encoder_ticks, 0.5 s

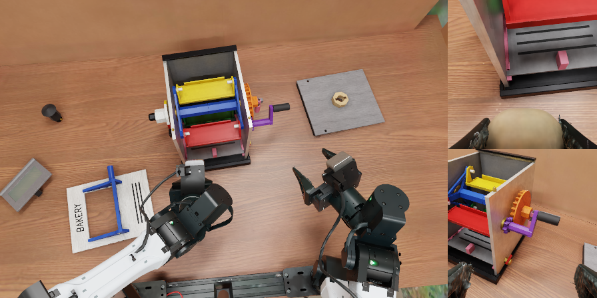R joints -18 30 32 -23 -42 -18, 246 -210 271, 87 41 -28, 45 -89 6, 69. L joints -54 77 45 -25 -37 -41, 262 56 144, 73 -1 -68, -3 -100 -3, 47. Camera 54 -9 947, 34 -2 -94, -9 -100 -1
1839,2392,2407,1782,1573,1846,69,1429,2920,2555,1763,1628,1582,47

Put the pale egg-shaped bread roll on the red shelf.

1839,2392,2407,1782,1573,1846,70,1421,3074,2779,1687,1570,1516,44
